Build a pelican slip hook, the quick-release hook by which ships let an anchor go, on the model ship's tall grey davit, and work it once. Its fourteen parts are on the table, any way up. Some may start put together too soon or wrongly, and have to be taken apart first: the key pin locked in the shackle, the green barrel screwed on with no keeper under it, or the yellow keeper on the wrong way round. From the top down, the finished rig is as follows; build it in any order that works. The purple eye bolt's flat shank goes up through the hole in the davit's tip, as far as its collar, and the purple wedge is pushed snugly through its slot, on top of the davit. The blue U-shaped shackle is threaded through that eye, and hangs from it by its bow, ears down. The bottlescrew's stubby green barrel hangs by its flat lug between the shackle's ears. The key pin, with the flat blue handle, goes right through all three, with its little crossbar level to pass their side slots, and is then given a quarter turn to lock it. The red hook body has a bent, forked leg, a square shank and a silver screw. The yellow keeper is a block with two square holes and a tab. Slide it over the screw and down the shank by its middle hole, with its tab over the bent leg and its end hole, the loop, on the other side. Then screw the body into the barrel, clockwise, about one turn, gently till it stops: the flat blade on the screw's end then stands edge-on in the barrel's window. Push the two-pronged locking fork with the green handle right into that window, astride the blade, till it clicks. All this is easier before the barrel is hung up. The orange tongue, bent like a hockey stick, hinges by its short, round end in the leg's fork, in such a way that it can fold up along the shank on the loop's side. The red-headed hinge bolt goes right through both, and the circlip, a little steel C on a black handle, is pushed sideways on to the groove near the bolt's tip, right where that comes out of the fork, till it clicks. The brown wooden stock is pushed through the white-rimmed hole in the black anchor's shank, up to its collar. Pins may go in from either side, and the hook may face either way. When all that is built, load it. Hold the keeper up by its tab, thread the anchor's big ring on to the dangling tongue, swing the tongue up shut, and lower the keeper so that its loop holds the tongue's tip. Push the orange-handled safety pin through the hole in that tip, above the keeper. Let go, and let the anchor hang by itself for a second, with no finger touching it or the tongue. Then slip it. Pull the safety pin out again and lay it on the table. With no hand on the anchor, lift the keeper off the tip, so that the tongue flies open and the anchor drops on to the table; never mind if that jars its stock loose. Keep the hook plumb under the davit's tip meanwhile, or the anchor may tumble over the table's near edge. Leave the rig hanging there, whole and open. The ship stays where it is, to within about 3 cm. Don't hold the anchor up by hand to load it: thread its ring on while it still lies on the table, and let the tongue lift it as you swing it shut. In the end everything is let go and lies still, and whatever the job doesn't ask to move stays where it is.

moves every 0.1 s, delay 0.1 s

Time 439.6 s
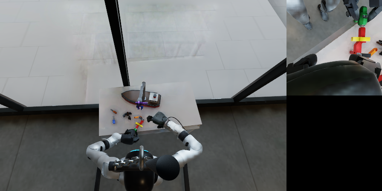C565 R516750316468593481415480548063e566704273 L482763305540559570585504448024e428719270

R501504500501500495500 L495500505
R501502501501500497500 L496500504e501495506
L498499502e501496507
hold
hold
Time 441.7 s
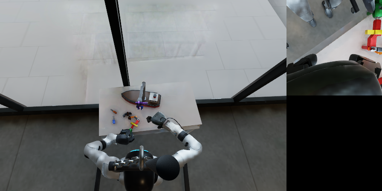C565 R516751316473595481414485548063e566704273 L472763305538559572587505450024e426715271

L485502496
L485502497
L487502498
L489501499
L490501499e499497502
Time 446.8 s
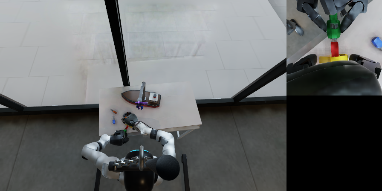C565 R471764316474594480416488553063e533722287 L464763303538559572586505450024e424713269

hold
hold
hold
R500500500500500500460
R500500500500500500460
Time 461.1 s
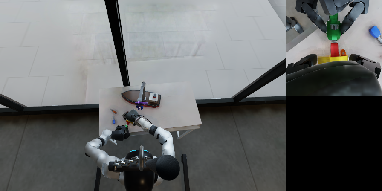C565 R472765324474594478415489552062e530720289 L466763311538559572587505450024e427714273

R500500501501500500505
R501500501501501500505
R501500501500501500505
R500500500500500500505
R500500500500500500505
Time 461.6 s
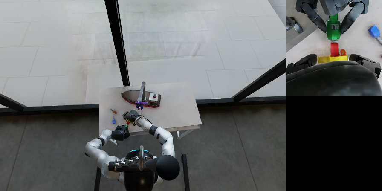C565 R473765324474594478415489552063e531719289 L466763311538559572587505450024e427714273

R500500500500500500505
R500486500500500500505
R500472499500500500505
R502462497497503506500
R506461496494507511496
R510467496491511515493
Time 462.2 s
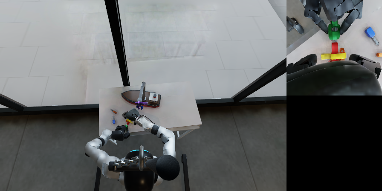C565 R474757324472593478417488554063e535718289 L466763311538559572587505450024e427714273

R513474497490512516500
R512479496490512517492
R514480498491513517493
R514480498492513517490
R514480498492513517492
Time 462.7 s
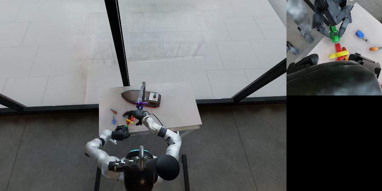C565 R482748322445579472434480573055e545720283 L466763311538559572587505450024e427714273

R514481498492512517490
R514482499492512517492
R515484499492513516489
R514483499492513517492
R515484498492513516490
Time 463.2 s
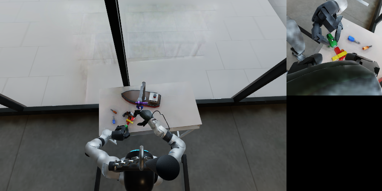C565 R488742320423559476455477586041e551724276 L466763311538559572587505450024e427714273

R516484498492513516493
R516484498492512516494
R516486498492512516500
R516486498492512516500
R516486498492513516500
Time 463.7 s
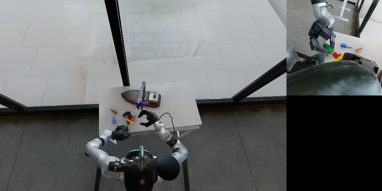C565 R495737319408537486478482596033e554727267 L466763311538559572587505450024e427714273

R516486498492513516500
R515486497492512517500
R514487497493511515500
R512490497493509513500
R510491497494508511500
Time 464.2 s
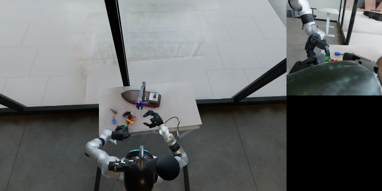C565 R501733319401514501500491600033e554730260 L466763311538559572587505450024e427714273

R506495497496505507500
R504496497497504506500
R505496497497504506500
R506496496496504507500
R506496496495505508500
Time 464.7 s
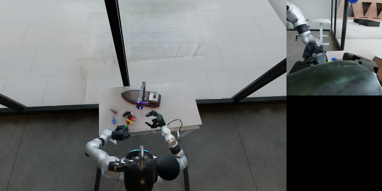C565 R505731318401504509509497600033e553731256 L466763311538559572587505450024e427714273

R504497496496503506500
R502498497497502504500
R500500497
R499501497
R499501497
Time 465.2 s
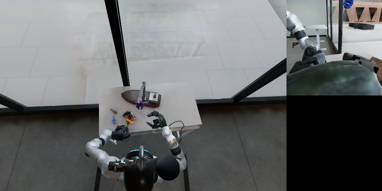C565 R506730318401500513513500599033e553732255 L466763311538559572587505450024e427714273

R499501497
R499501497
R499500498
hold
hold
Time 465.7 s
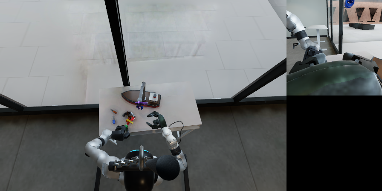C565 R506730317401499513513501599033e553732254 L466763311538559572587505450024e427714273

hold
hold
L503493499493496500490
L505486498486493499490
L508482496480491499490
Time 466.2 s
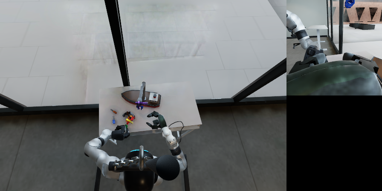C565 R506730317401499513513501599033e553732254 L465762312535562571588505453024e426712273

L514481495478491497490
L512483497478491497490
L513485497479491496490
L512486500479491497490
L512484502479490497490
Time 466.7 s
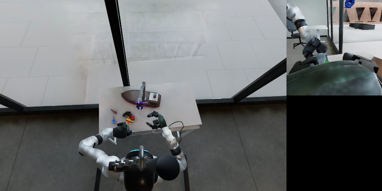C565 R506730317401499513513501599033e553732254 L468755311525582551594491468024e422701275

L511483504479490497490
R500500500501500499500 L511484505479490497490
L511484507480490497490
L510484508480490496490
L510483508480490496490
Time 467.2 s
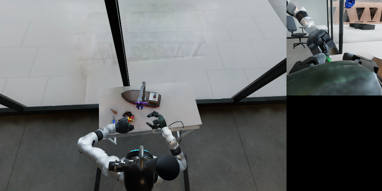C565 R506730317401499512512501599033e553732254 L471749314519594527598484488024e423695277

L510482510480490496490
L509479512480490497490
R501500501 L509476513480490496490
R493501508502492498500 L506474512480490496490
R485501516504485497500 L505472512481490496490
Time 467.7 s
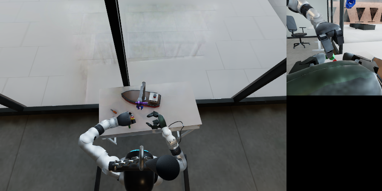C565 R505729318401499511511500599033e553732256 L473743317517599502598483506024e426691281

R480503521506481496500 L503471513481490496490
R479506520505481496500 L502471513481490496490
R477507520505481495500 L500470513481489495490
R475506519506480495500 L499469513481489495490
R473507517505481496500 L494468506487492496490
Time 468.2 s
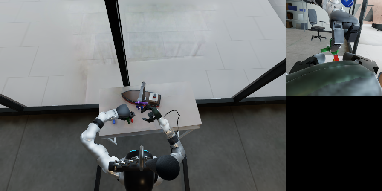C565 R494729327402506479479489597033e550728271 L471733322519594473595490529024e428687283

R474508514504483496500 L491469500494496496490
R479506510503487497500 L491474497499498496490e491495490
R483505505502492498500 L499483498500500496490e495499495
R485503500501496499500 L506485502502501496490
R485500498502497500500 L506489503502501497490
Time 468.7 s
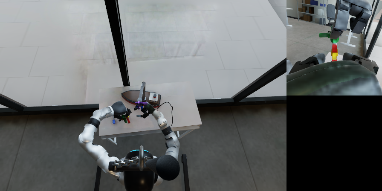C565 R485732330408511462461487591033e543725280 L466726322521592467593491535024e427685282

R487498499 L506491503502501497490
R489497500 L506490503503501496490
R490497501501499500500 L506490503503501496490
R490497501 L504492503502500497490
R490498501501498500500 L503494502
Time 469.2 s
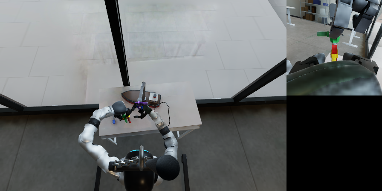C565 R481733329409512460459486590033e541725281 L467725322522592467594490534024e427685282

R491498500 L501497502
R494497501
R496496501
R497496502
R497496502
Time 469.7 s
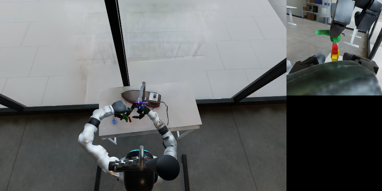C565 R479733329410512459458486589033e539725282 L468724322523592468593488534024e427685282

R498496502
R498495502
R498496501
R499497501
hold
hold
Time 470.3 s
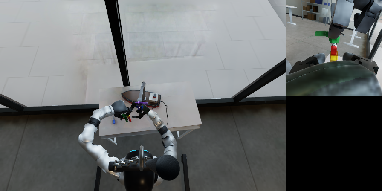C565 R478732329410512459458485589033e539725282 L468724322523592468593488534024e427685282

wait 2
R498500496499503500500
R496500493498506500500
R491501491499505500500
R487503492
R485505492
R486506493
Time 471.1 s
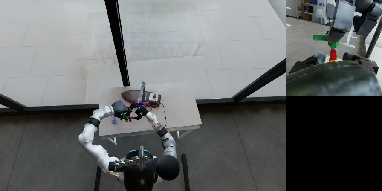C565 R474732327407511464463485592033e538727280 L468724322523592468593488534024e427685282

R490506494
R492505494
R493505495
R492505495
R492505495
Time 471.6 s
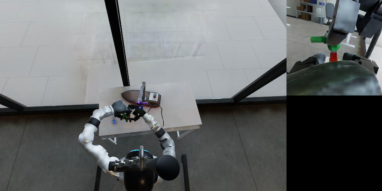C565 R471732325407512464463485592033e536728280 L468724322523592468593488534024e427685282

R493505495
R494505496
R496504497499500499490
R498504497499500499490
R500504498500500499484
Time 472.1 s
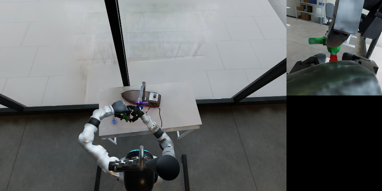C565 R469733325407512465463486592026e534728280 L468724322523592468593488534024e427685282

R499503498500499499488
R499503498500499499480
R500503498500499499485
R500502498500500500492
R500502498500500500492
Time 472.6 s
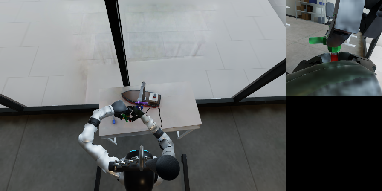C565 R468733324407512464463486592012e534728280 L468724322523592468593488534024e427685282

R500502499500500500492
hold
hold
hold
hold
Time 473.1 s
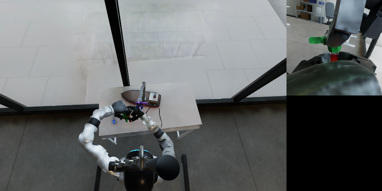C565 R468733324407512465463485592012e534728280 L468724322523592468593489534024e427685282

L500500500500500500522
L500500500500500500522
L500500500500500500517
R499496500 L500501499500500500510
R499493501 L499502499500500501508
R499494501 L499502499500500501507
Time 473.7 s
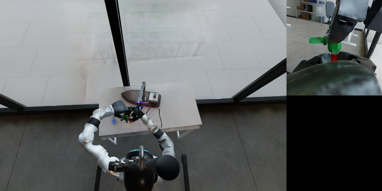C565 R469735323408513464463488592012e534729279 L468723322524592469593487534033e427685282

R499495502 L499502499499500501506
R500496502 L499502499499500501505
R500497501 L499502499500500501505
L499501500500500500505
hold
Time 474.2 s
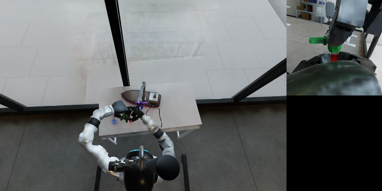C565 R469734324407512465463486592012e534728280 L468724322523592469593488534034e427685282

hold
hold
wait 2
L497487504
L494474509
L491465512501499497500
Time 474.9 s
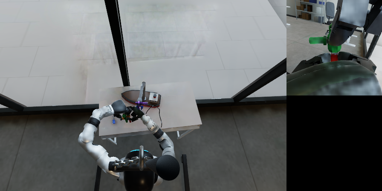C565 R469734324407512464463486592012e534729280 L467721324523592468593489534034e427684282

L489463512503497494500
R503500501499502500492 L488474507506494489500
R506501501498504501492 L489483504508492485500
R511500501498506502492 L492492501509490482500
R514502502497508502492 L494497499508490483500
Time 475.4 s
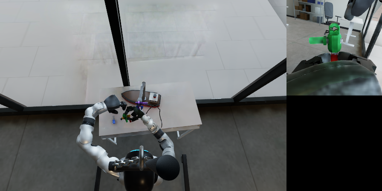C565 R470734324406512468467487593012e535729278 L461711327541589478586470542034e425683279

R517501502496509502492 L494500498508490483500
R518501502495510503492 L494501499507489483500
R520500502495511503492 L494502499507488482500
R521499502495512503492 L495502499506488482500
R522498502496512503492 L495503498505487483500
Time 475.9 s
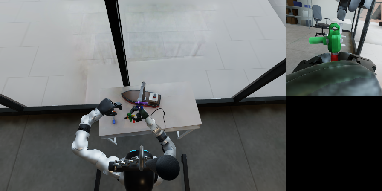C565 R477734325402507481480491598012e538731274 L458713326563577494568448551034e421686273

R522498503495513503492 L495503498505486483500
R522497503495512503492 L494505498504486484500
R521496502495512503492 L494506498503485484500
R520494501496511503492 L494508498501485484500
R518492501496510503492 L493508498501484484500
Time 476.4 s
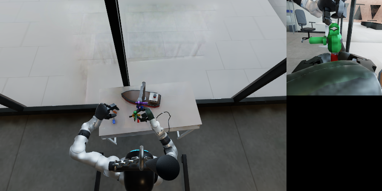C565 R488732327400502502502496600012e541733270 L455715326581556517537429561034e418688268

R514489500497507502492 L494509498500483485500
R511487500497506501492 L493510498499483485500
R508489499497504501492 L493511498498482486500
R506490499497503501492 L493512497497482486500
R502495498 L495512497496483487500
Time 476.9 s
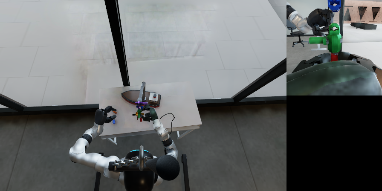C565 R493726328401501511511499599012e542733269 L452719325584537539503425566034e417691266

R500499498 L495513497495483487500
R499502498 L495514497494482488500
R499502498 L495515496493482488500e499512496
R499502499 L496516496492482489500e499513496
R499502499 L497512497494482489500
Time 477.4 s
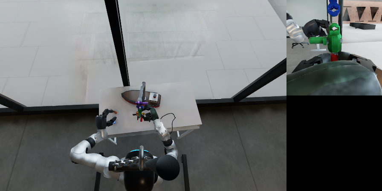C565 R493725328401500512512500599012e542733269 L450726324576527558470434569034e417695265

L498510499494482490500
L497513497492482491500
L496515496490483491500
L496517496489483492500
L496517496488483492500
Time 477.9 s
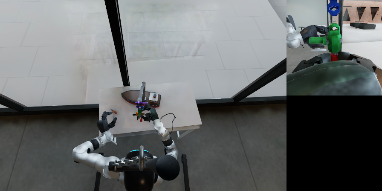C565 R493725328401500512512501599012e542733269 L448730324563524574445446564034e417700265

L497517496488483493500e501530485
L497514497488483493500
L496504503491483495500
R500499500 L496503504491484496500
L493507502489485497500
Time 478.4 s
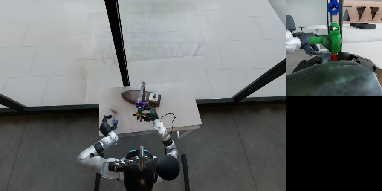C565 R493725328401500512512501599012e542733269 L447740322545534583423468555034e421714260

L491508502488485498500
L492511500486486498500e538539496
L492515498484486499500
R500500500 L490517497483486501500
L490518497483487501500
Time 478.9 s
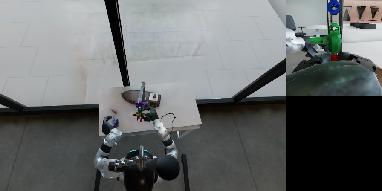C565 R493726328401500512512501599012e542733269 L446746323528550582409488539034e438732258

R499499500 L491519497483488500500
L491519498482488501500
L494521498481489500500
L493522498480490500500
L492522497481491500500
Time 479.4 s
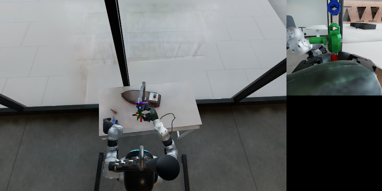C565 R493725328401500511511501599012e542733269 L443755323516570569402500522034e451736265

L496515498487495501500
L498512500492497502500
L500510502495499502500
L502509503496500502500
L503506504498501502500e509499505
